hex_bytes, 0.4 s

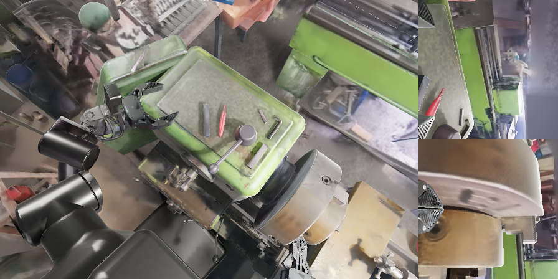R 315 869 -94, 30 37 88, 92 13 -37, 0. L -110 660 341, 85 28 45, 47 0 -88, 103. Camera 794, 0 96 30, 100 0 0

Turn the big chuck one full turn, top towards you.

7688027F480D8837C9FFF800800800800800800000
